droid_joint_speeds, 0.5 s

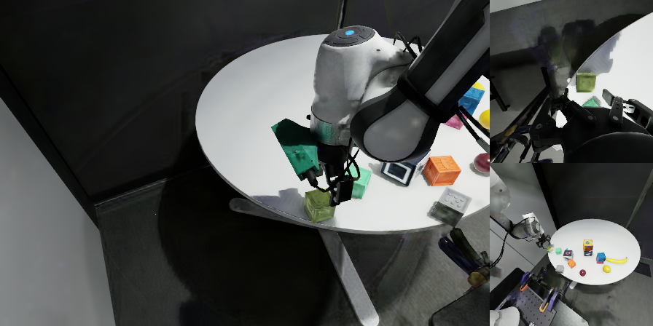R joints 15 40 9 -121 -18 159 140, 494 245 92, -2 -1 -100, 98 -19 -2, 82. Camera 149 559 649, 65 -25 -72, -43 -90 -7

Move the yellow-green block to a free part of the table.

[0.00, 0.05, -0.01, 0.02, 0.01, 0.05, 0.01, 0.07]
